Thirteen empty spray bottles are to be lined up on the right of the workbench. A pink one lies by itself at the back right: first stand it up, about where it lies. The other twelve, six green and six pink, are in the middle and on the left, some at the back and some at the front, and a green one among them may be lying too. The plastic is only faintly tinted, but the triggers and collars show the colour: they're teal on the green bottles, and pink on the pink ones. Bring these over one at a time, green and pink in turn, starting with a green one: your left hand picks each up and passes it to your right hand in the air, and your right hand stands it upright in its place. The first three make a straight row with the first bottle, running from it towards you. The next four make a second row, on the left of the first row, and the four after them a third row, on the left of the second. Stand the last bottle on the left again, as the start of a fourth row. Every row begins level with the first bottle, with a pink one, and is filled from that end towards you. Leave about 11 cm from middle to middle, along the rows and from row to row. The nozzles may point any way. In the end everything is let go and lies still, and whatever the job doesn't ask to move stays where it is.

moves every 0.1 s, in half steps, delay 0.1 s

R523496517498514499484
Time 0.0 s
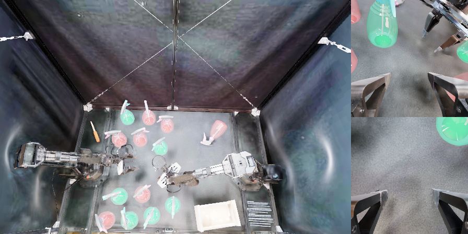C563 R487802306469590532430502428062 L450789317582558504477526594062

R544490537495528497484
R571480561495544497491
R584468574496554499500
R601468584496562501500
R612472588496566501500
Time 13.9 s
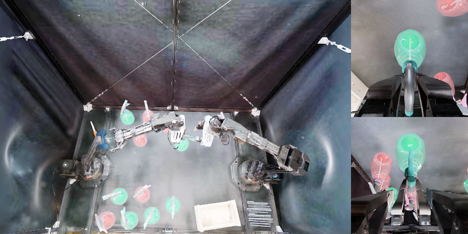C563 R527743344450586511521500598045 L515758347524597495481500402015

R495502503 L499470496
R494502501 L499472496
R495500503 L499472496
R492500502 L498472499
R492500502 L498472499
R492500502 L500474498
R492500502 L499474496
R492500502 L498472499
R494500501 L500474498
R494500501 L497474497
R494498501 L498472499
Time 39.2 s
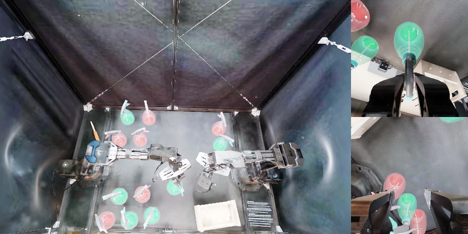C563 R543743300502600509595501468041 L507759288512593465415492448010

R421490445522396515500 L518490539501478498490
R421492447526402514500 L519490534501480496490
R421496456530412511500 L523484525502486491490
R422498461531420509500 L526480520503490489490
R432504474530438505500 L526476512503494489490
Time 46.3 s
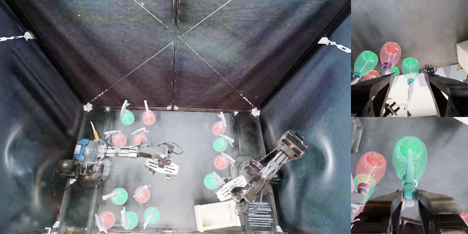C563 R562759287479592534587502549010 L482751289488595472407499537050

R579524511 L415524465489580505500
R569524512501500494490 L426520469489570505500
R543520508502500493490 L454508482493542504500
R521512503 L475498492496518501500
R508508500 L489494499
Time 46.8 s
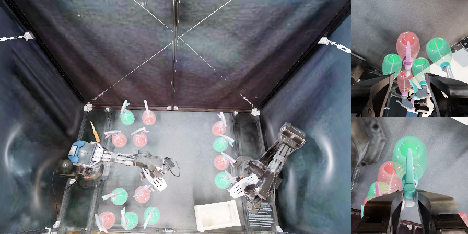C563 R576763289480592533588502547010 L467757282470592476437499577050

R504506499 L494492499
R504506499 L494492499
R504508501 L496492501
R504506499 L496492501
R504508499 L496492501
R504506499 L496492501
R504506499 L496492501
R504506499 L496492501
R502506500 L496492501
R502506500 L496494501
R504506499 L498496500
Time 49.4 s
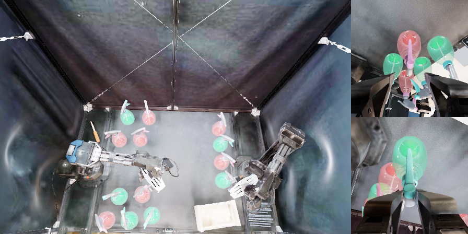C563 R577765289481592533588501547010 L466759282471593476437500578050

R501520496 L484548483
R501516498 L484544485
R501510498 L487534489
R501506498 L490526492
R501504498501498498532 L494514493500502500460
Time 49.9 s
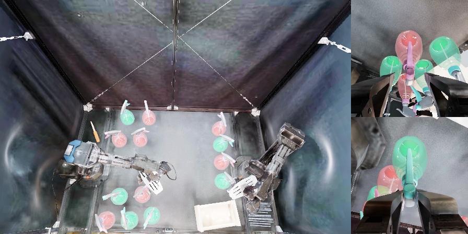C563 R577767289481592533588501547010 L463767279471593476437500578050

R502504500501498498532 L497508495500502500460
R502504500501498498525 L497506495500502502461
R502504500501500498506 L497504497500502502480
R502504500 L497504497500502502490
L497504497500500500490
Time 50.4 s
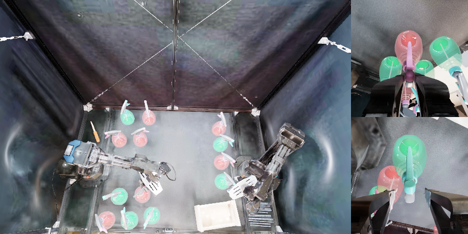C563 R577767289481592533588501547041 L463768279471593476438501578010

L497506497500500500490
R501496498 L497500497
R503488495 L497496497
R505468486 L498482499
R506448476 L499466496
R509434471 L525460508504478499490
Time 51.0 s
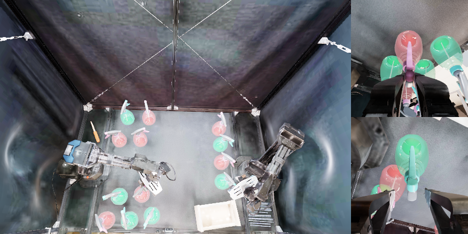C563 R578764288483592535588499547041 L462766279470593476438500579010

R511428468 L549464517508456498490
R485434481498496500500 L578472532512430497490
R459442494498492499500 L595480544512416497490
R427452514498488499500 L610490553510404500490
R408458527498486499500 L619494557508398498490
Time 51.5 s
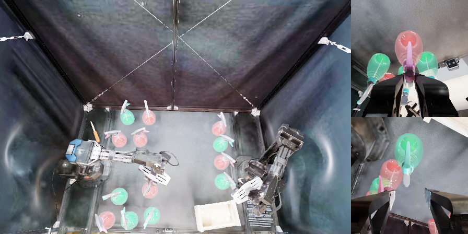C563 R575753285483592534585497552041 L475758285484595473410498544010

R392462537496480501500 L624496562505392497490
R383466543495476503500 L627494563503392497490
R378470549493472506500 L623496564501394496490
R377472553494468508500 L621498563499396494490
R381474554494466510500 L614496562496404491490
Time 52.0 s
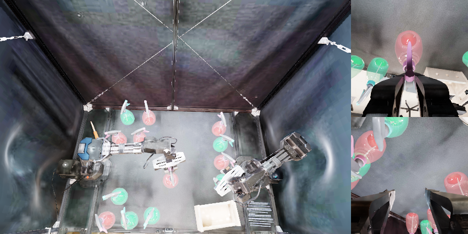C563 R552747294478593529573495568041 L500755299510596473407499463010

R386478555496466509500 L608496560493410489490
R401482549499470511500 L593490551491424490490
R414488544498472509500 L580490542489438488490
R447488526498484509500 L552494526494464491490
R474486513498494507500 L526502514497484497490
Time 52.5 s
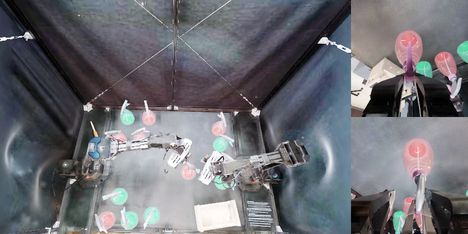C563 R531747306470593521553498585041 L520751310533592480446501416010

R490484500499498506500 L512506505500494500490
R494484501 L509508502
R494484501 L507508502
R494486501 L507508502
R494486499 L506508501
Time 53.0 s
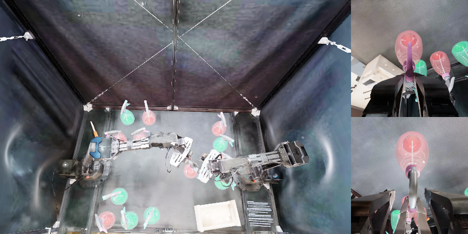C563 R530746306469593521552498585041 L521751311534592481447502415010

R494486501 L506508501
R494486501 L504508501
R494486501 L504508499
R496486501 L504508499
R496486501 L504508501
R496486501 L504508501
R496486501 L504508499
R496488501 L504508499
R496488501 L504508501
R496488501 L504508499
R498490500 L504508501
R498490500 L504508499
R498490500 L504508501
R498490500 L504508499
R498490500 L504508499
R498492500 L504508501
R498492500 L504508501
R500494500 L504508499
R500494500 L504508499
R500494500 L504508499
R495508503500502500500 L504508501
R491520504501502498500 L504508501
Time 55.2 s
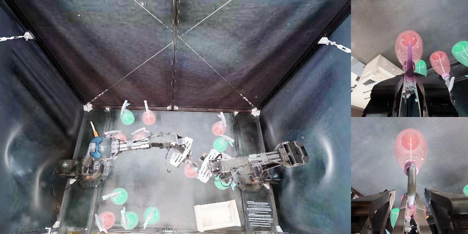C563 R529745306467592521552499585041 L521751311534592481448502415010

R485534508501504498500 L504508501
R484548510503506495500 L504508501
R487554514503504495500 L504508501
R491552515 L504508501
R495540514 L504508501
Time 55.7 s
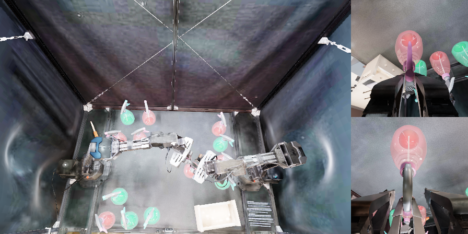C563 R525751306468592522553498585041 L521751311534592481448502415010

R499532511 L504504499
R502522508499502496460 L504506499
R504516507499502496460 L504504499
R506512507499504496473 L504504499
R505512503500502498490 L504502501
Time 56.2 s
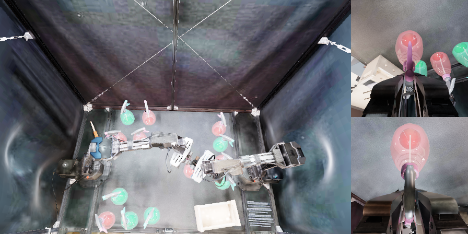C563 R524755308468592522553498585011 L521752311534592481448501415010

R505512503501502498490 L504502501
R505512505501502498490 L504502501
R505512503 L504500501498498499524
R503510503 L502500501498500499524
R503510503 L502500501500500500519
R505510503
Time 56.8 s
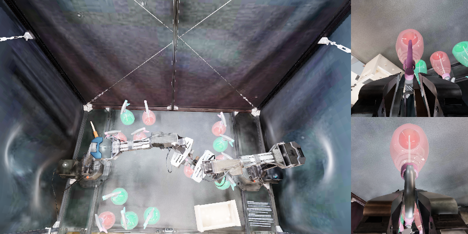C563 R524755308469592523554497584010 L522752311535592480448501414032

R504508501
R505510503
R505510503 L496502501
R505510503 L494496501500500500519
R504508501 L493488504500500500519
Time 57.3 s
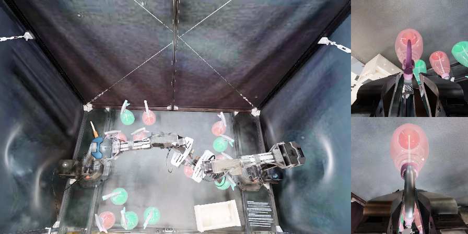C563 R524755308469592523554498584010 L522752311534592481448501414036

R518518500502500491491 L485466508500500500512
R531526499502500485491 L479448514
R542528510502512483491 L475432516
R545526524501524485491 L472418519
R548518546501542487491 L455426501500508502500
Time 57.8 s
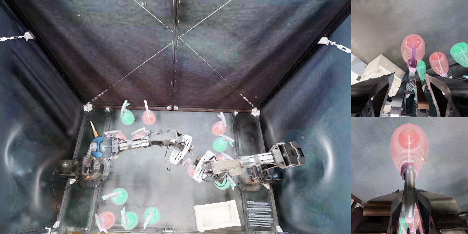C563 R529759309477594525558493581010 L518745313532593481448500415051

R550512562501556489491 L440440482501516506500
R548508579502570491491 L428460458502528510500
R546506585502578491491 L420472444503538512500
R540506593502592493491 L419494423503550514500
R530500598503602497491 L423506412503556514500
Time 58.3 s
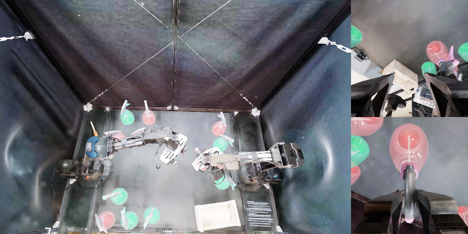C563 R539761325499595532591488539010 L505739306520595477432497426051

R523498601506612501491 L427516405500564510500
R520496604507616502491 L430520400500568508500
R518496605509616502491 L432524399497570505500
R515496603509616502491 L434528399497570503500
R517498601509616504491 L434528401494570499500
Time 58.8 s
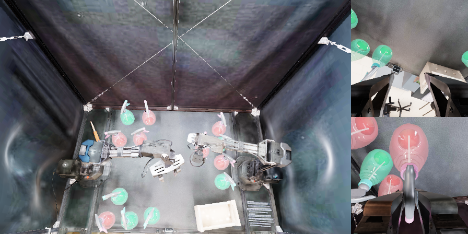C563 R543761345523593528591489461010 L494744288503596472407493463051

R516500599509614504491 L436530400491570498500
R516502597509608504491 L439530404489568497500
R517504593509602504491 L442530407488566495500
R515504587509594502491 L443526413488560493500
R516506581507586502491 L447524418488556493500
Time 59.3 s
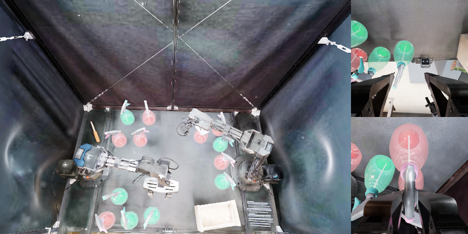C563 R547764368538592507524497403010 L482753265489594468402495519051

R514508566506572501491 L452520431488546493500
R514508558504560501491 L459516442488538493500
R507502535502536501491 L473508465493524496500
R502494516503516503491 L484498483497512497500
R499488502503504503491 L488496495
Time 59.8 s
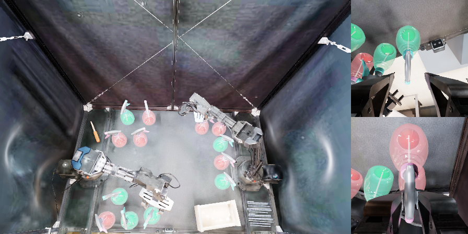C563 R550768378540592493485500401010 L476757254484593466409500542051

R498488499 L491496498
R498488499 L491496498
R498488500 L489494499
R498488500 L489494499
R498488500 L489494499
R496490499 L491494498
R498488499 L491494498
R498490499 L491494498
R498490499 L491494498
R498490499 L491494498
R498490499 L491494498
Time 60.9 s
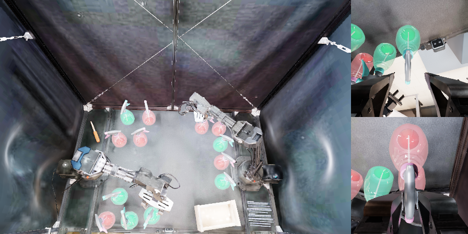C563 R550767379540592494484500401010 L476757254484593466410500543051

R498492499 L492496500
R498492499 L492496500
R498492499 L492496500
R498492499 L492498500
R498492499 L492498500
R498492499 L496498499
R498492499 L495498497
R498492499 L495498497
R500492500 L495498497
R500492498 L496498499
R500492500 L496498499
R504498499 L495512495
R508506498503500503491 L491528490
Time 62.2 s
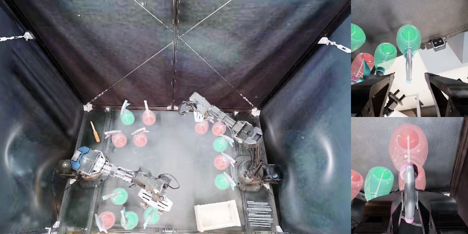C563 R550767379539592494484500401010 L475757254484593466410500543051

R512514497 L489544482
R515516494502500501491 L488552478
R513512495 L488550478
R509508496 L489546480
R510502498 L493534487
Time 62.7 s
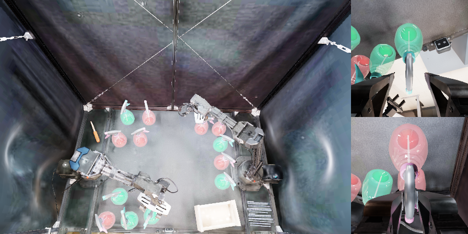C563 R551770378538592495485501401010 L473766250484593466410501544051

R508500498 L494526491
R508500498502500500533 L497516495499500502460
R507500496500500500533 L497510497500500502460
R507500496500500500525 L498508499500500502461
R507498496500500500506 L498508499500500502480
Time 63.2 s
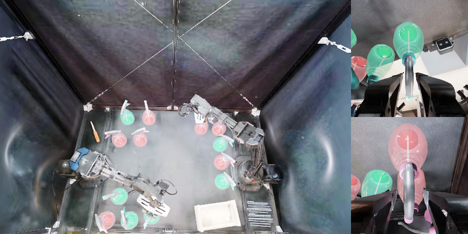C563 R551771378538593496485502401041 L473769249485593466410501544010

R507498496 L498508500500500502490
R508496498 L498508500500500502490
R507498496 L498508500500500502490
R505490497 L498504500
R501484498 L498500500
R494464499 L498484500
R482446502 L500468498
R476438502 L503462520500490502490
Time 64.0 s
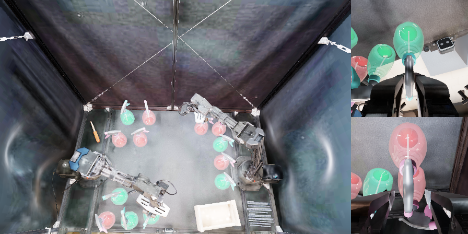C563 R550767378537593496484502401042 L472768249484593466410500544010

R472438503 L506460542500482502490
R462444487494476501500 L509464570503470503490
R454448472489454507500 L510472592503460505490
R441458453486430512500 L507482605504452507490
R434464442483414515500 L505484612504448507490
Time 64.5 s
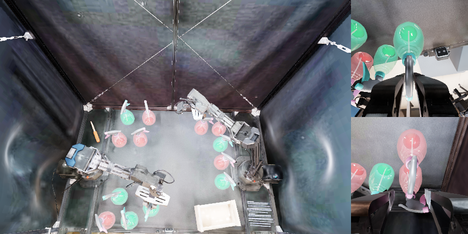C563 R543754376535594498501498400042 L473762260487593465404497528010

R429464431483402516500 L505486618504444507490
R426458426484394520500 L504490623504440507490
R425458420487386522500 L504494625503436505490
R424462418489382521500 L502496625503432505490
R422466416495380520500 L500498624501430504490
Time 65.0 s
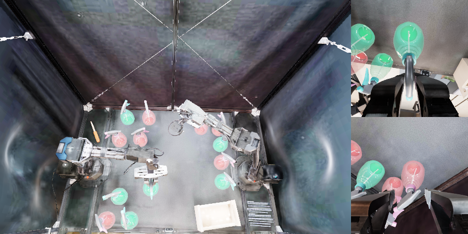C563 R526748361521597508574490433042 L473760286498593464402492484010

R422470416497378519500 L500500624501430504490
R421476414502380518500 L502500623500430502490
R423480414506382517500 L501500621500432502490
R420486419510388516500 L504498614500436500490
R419492421514392515500 L505498610501440498490
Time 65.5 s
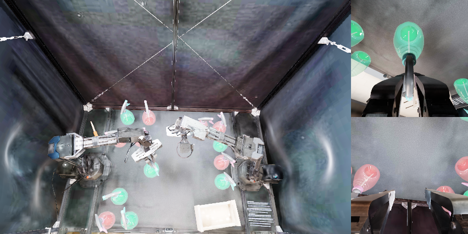C563 R508742344495598517598502521042 L473758313516593468423491437010

R419498431520402516500 L510494598502450493490
R419502438522412515500 L514492589504460491490
R424508453522430513500 L519488569506472490490
R430518468521442511500 L522484554507480488490
R455524486514468505500 L518486533506490492490
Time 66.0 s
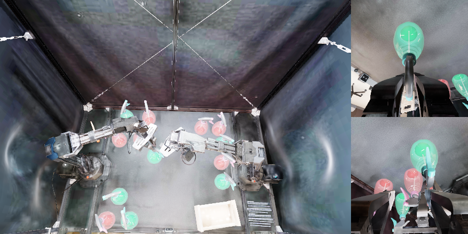C563 R488740330468593520558502582042 L476756332531593478446498416010

R483520496506486499500 L513490517503494495490
R498518499 L507494511
R500516500 L506496509
R500514502 L506496509
R500514502 L506498509
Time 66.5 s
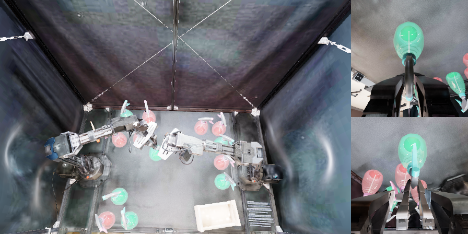C563 R485741330466592520553501585042 L476755333533592480447500415010

R500512502 L506496509
R500512502 L506496509
R500512502 L504498509
R500512502 L504498509
R500510502 L504498509
R500512502 L506496509
R500512502 L506498507
R502512501 L506498507
R500512502 L503500505
R500512502 L503500505
R502512501 L503500505
R502512501 L503500505
R500512502 L503500505
R500512502 L503500505
R500512502 L503502503
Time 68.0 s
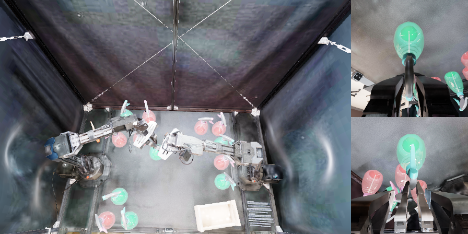C563 R485741330466592520553501585042 L477754334534592480448501415010

R500512502 L502504501
R500512502 L502504500
R500512502 L502504500
R500512502 L502504500
R500510502 L502504500
R500510502 L502504500
R497526503501502496500 L502504500
R493538504 L502504500
R489556505503504495500 L502506500
R485566508502504493500 L502504500
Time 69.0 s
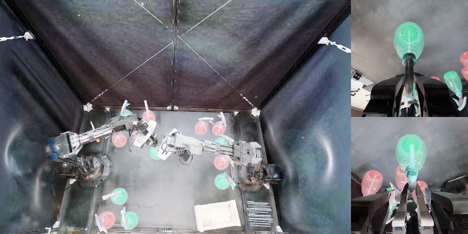C563 R484745330467592521554500584042 L477754334534592480448501414010

R485566508502502493500
R487562507
R491548506
R496538507
R499522506500502498460
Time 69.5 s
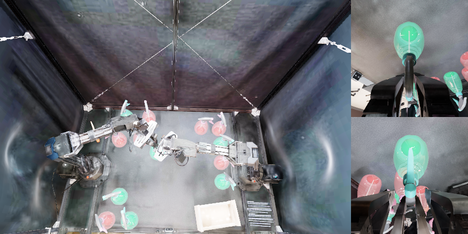C563 R481755331468592522554498584042 L477754334534592480448501414010

R501516506500502498460
R503512505500502498472
R504514507501502498490
R505514505501502498490
R506512507501502498490
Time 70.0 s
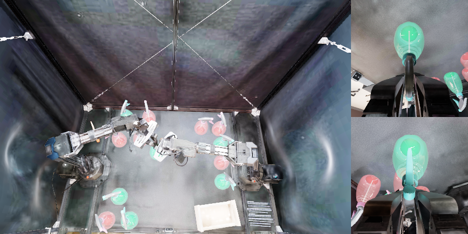C563 R480756332468592522554498584010 L477755335533592480448501414010

R505512505 L500498500500500498524
R505510505 L500500500500500498524
R505510505 L500498500500500498519
R505510503
R505508503
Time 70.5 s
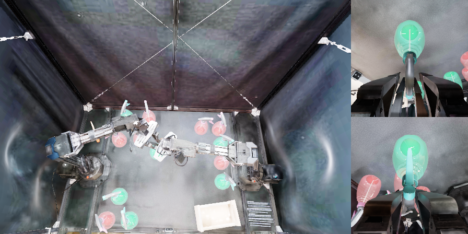C563 R480756332468592523554498584010 L478755334534592480448500414032

R505508503
R505508503
R503508503 L494494501502500500519
R503506503 L493486504502500501519
R527514502499496494490 L485466508502500501511
R552520502496494491490 L481448513
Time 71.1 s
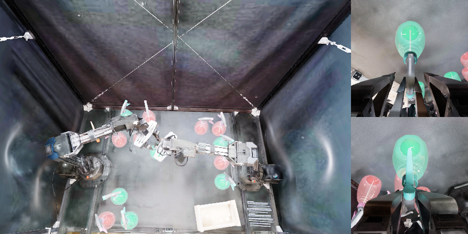C563 R481758332470593522554497584010 L477753335533592480448500415050

R585510510494496491490 L477434516
R604498522495500495490 L475426516
R624496533495506497490 L461448526500484500500
R635498539496510499490 L451472535499470502500
R643500539497514503490 L437502546499452504500
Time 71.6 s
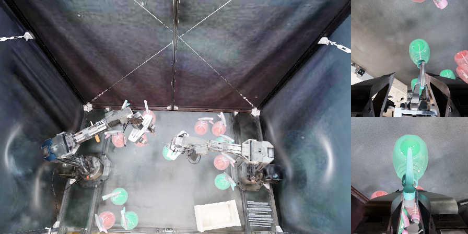C563 R503760335475595519554498584010 L470742339535592483455500411050

R648502540499516504490 L428526549499442506500
R648508540501518506490 L422540550499436504500
R647512538501518506490 L422550552500434502500
R639520536503520505490 L424554552502434501500
R631526531505520505490 L426556549502436500500
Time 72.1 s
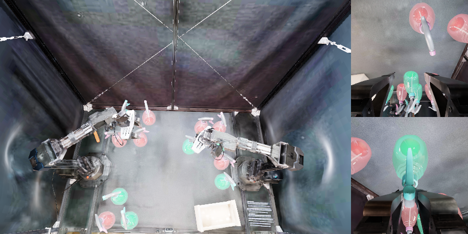C563 R535759343472593523565501576010 L454748351538593500502499400050

R613530526504518501490 L436552541502446500500
R598532523504518499490 L443548537503454497500
R559528514501512498490 L466532521502472500500
R529522507 L482520511500488502500
R509516502 L494514501
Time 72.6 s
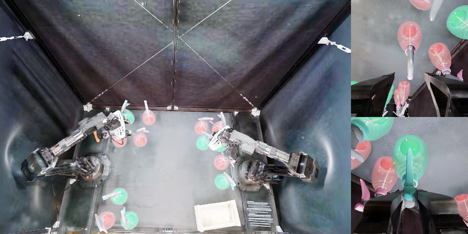C563 R552761347472591530573500569010 L444755357539591513531501405050

R505514503 L498510500
R502514501 L498512500
R502514501 L498510499
R502514501 L498510499
R503514503 L498512500
R503514503 L498510500
R502514501 L498510500
R502514501 L498512500
R502514501 L498510500
R503514503 L498512499
R503514503 L498510499
R503514503 L498510500
R502514501 L498510500
R502514501 L498510500
R502514501 L498510500
R502512501 L498510500
R502512501 L498510500
R502512501 L500510500
R502512501 L500506500
R502512501
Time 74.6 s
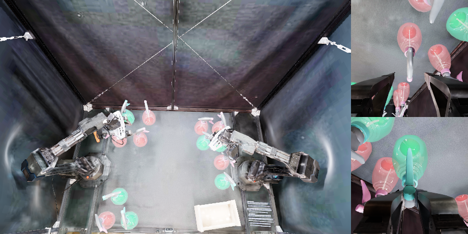C563 R552762347472591530573500569010 L443756357538592513531501405050

R502512501 L500504500
R502510501 L500504500
R502506501 L500504500
R500504502
R500504502
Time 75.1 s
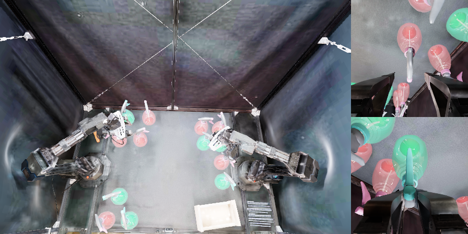C563 R552763347473592529573500569010 L443756357538592513531500405050

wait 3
R500512500 L504514501
R500522502 L511530503
R500528502498500500491 L518544506
R500532502 L522552507
R500526500 L524552504
R500518498 L523550502
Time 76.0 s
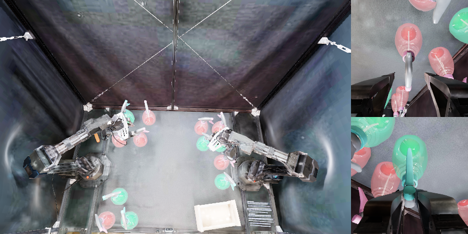C563 R553768347473592529573500569010 L446764359537592513532501405050

R500508498 L518534500
R500506498 L512524499
R500504498498500500533 L508510498500502498460
R500504500498500500533 L504504499500502498460
R500502498500500500525 L503500497500502498461
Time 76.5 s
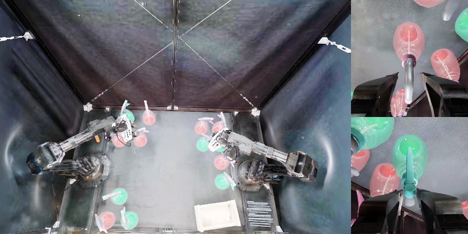C563 R552769347473592528573501569036 L449770359537592513532500405019

R500502498500500500506 L502500500502502500481
L502498500502502500490
L502498500500502500490
L501498498500502500490
R503494495 L501494498
R505486495 L502490500
R510466489 L502476500
R511448485 L502458500
